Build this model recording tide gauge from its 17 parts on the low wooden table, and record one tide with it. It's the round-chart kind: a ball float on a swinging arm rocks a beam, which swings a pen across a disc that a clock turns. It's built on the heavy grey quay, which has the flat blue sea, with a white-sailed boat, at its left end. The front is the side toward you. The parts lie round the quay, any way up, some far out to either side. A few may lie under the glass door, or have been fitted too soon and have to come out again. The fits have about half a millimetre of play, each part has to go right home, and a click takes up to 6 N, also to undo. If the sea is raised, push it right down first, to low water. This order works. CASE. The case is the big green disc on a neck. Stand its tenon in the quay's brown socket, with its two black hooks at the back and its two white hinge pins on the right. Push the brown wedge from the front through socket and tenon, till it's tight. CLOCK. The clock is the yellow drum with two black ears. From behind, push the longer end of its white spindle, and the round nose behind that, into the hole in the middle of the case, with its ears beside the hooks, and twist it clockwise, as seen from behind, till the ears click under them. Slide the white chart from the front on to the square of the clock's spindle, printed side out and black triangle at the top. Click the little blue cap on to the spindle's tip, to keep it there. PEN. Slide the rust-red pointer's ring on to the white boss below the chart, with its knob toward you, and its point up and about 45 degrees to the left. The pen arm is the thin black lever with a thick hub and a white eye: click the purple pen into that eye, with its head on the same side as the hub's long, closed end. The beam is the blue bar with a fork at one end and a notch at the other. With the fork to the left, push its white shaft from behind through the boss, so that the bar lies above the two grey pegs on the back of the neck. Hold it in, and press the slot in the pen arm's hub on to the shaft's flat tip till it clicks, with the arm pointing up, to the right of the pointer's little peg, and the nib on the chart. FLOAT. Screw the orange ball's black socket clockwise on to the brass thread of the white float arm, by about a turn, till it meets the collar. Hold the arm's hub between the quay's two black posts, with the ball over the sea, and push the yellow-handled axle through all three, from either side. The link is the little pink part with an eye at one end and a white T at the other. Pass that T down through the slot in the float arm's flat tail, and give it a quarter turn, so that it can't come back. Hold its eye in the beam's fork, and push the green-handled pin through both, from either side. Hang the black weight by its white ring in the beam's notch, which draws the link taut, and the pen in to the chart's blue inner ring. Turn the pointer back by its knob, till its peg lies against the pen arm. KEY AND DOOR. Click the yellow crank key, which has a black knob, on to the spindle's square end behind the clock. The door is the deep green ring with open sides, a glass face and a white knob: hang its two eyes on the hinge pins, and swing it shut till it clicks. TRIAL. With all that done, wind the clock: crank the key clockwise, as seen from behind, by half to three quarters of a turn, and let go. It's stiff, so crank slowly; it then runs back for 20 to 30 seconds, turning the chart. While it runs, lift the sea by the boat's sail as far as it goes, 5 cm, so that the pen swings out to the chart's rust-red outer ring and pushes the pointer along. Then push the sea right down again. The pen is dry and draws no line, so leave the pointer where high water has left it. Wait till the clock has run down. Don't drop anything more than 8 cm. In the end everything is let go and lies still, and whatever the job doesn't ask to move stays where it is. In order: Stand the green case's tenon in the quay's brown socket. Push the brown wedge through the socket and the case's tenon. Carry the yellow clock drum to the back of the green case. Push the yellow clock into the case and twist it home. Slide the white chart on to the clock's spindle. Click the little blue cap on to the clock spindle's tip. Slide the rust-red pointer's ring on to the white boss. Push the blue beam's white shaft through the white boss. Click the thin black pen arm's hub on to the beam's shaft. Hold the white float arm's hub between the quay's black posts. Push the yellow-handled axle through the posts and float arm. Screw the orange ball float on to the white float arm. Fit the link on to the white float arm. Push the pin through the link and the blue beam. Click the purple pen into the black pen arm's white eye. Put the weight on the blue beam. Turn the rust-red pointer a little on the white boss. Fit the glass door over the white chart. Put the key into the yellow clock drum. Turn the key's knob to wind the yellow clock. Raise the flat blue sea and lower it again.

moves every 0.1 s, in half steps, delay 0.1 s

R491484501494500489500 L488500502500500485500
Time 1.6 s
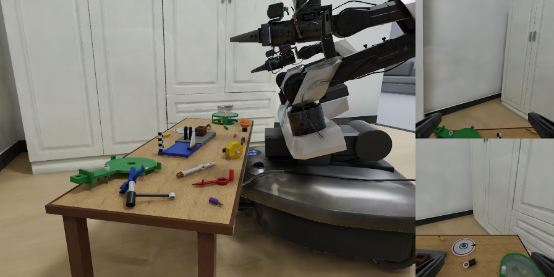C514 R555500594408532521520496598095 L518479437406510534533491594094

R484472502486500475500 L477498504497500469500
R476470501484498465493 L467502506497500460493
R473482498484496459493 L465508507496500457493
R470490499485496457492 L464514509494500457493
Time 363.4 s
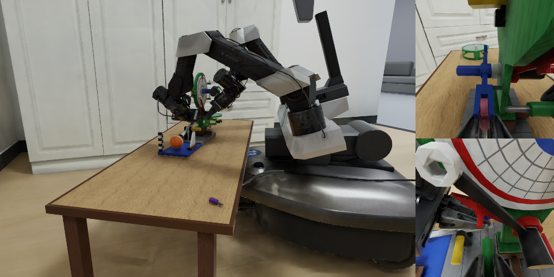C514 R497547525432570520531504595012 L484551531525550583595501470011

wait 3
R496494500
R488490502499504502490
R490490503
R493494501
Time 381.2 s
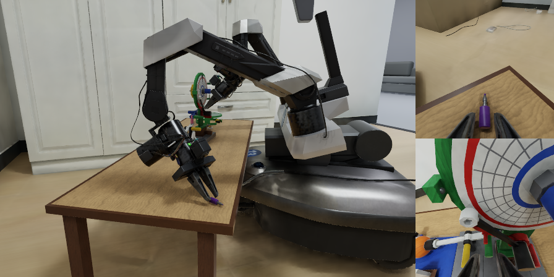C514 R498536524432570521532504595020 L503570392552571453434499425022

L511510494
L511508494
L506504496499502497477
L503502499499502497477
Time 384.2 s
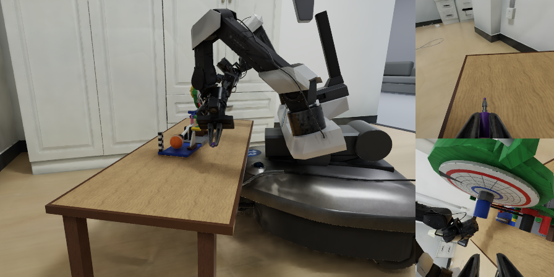C514 R515522540463534414480588543020 L504550439487567427403505522011

R483524510469484492500 L498476575501542498490
R482524508468482494500 L498476575501542498490
R483526506468482494500 L499476573501542498490
R487524506483490495500 L499476573501542498490
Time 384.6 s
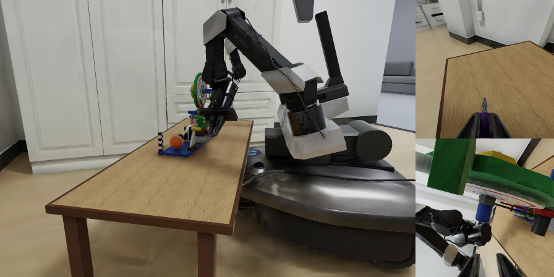C514 R513522541477513404478596518020 L503546453468567433413507549011

R494522504 L499476573500540500490
R499510502 L501476574500540500490
L501476574501542498490
L500474575503540499490
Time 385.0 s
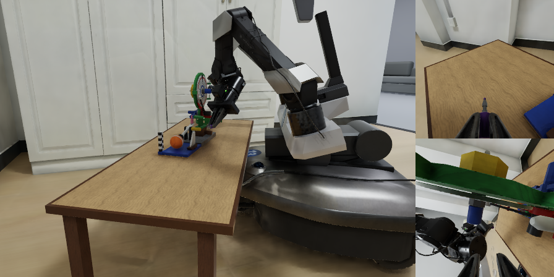C514 R512525541480509402480597513020 L503542466451566443430510571011

L499472577506538500490
L499472577506540500490
L498470575504540501490
L499468573504538501490
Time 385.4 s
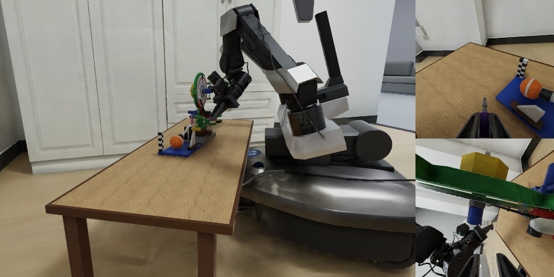C514 R512525541480509402479597513020 L503538480438567459454512588011

L501470574504538500490
L499468573506538500490
L500468571506536500490
L500468569504536500490
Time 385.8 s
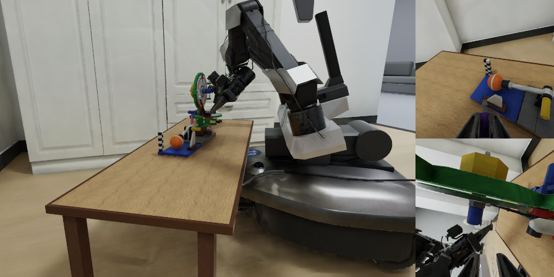C514 R512525541480509402479597513020 L503534494430568477481513597011

L502470570505538498490
L500470569505536498490
L501468563507532499490
L500476543506520500490
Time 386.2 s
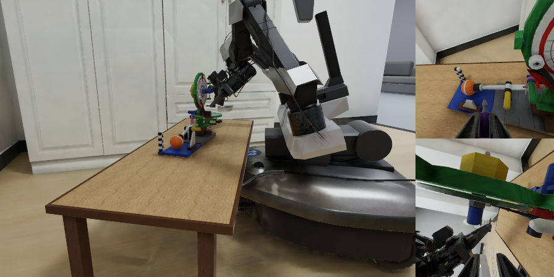C514 R512525541480509402479597513020 L503530508428569496508514599011

L499478534506516500490
L498482532503518499490
L498480532504516500490
L498482527504514500490
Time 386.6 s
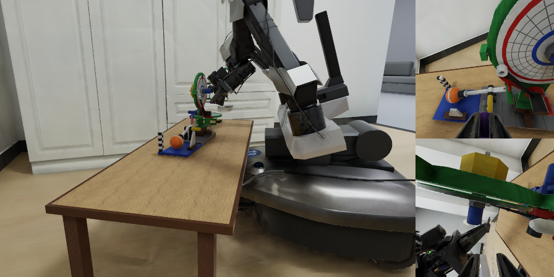C514 R512525541480509402479597513020 L503528515429570506522513597011

L499484519504508500490
L496486511504504501490
L491488512502504501490
L488488513503504499490
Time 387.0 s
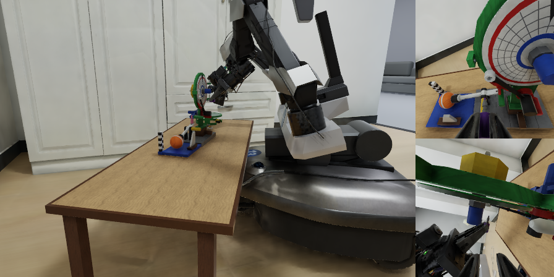C514 R512525541480509402479597513020 L503527518429570511528513595011

L486488514504504500490
L485488511
L486490507502500501490
L492490503
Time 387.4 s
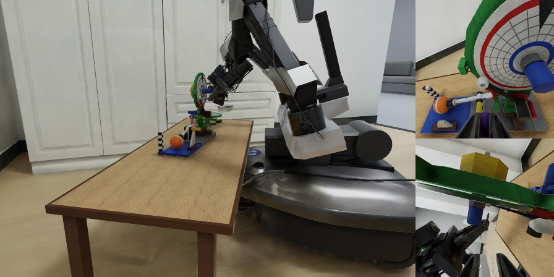C514 R512525541480509402479597513020 L501526520430570514531512594011

L494494500
L496494499
L496494499
L496494499
L496496499
L498496499
L498496499
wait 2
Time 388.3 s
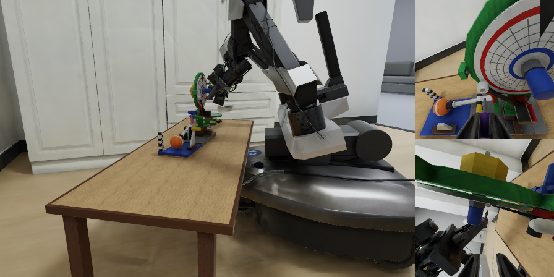C514 R512525541480509402479597513020 L501525521430570514530512594011

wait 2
L494498500500502500490
L488496497501504498490
L488496497
L493498497
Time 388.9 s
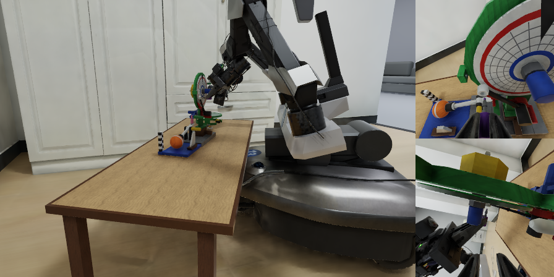C514 R512525541480509402479597513020 L499524521431570515532512594012

hold
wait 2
L497502501
L492504503
L490504504
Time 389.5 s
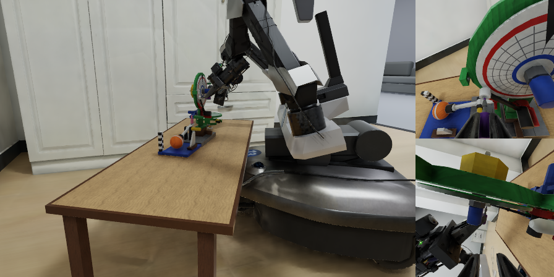C514 R512525541480509402479597513020 L499524520431570515532512594012

L490502504
L489502506
L489502506
L492504503
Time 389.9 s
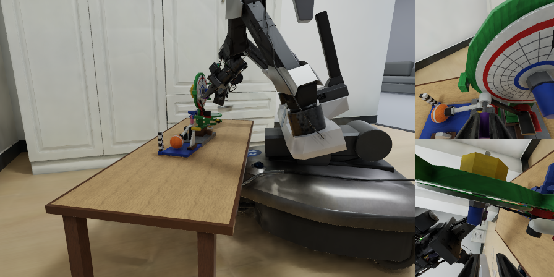C514 R512525541480509402479597513020 L496524521431570515532511594012

L497504501
hold
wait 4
L496500500497502497490
L493500501496504494490
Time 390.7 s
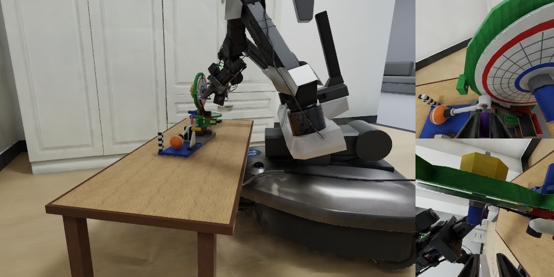C514 R512525541480509402479597513020 L496524522431571515532511594012

L494500500
hold
hold
hold
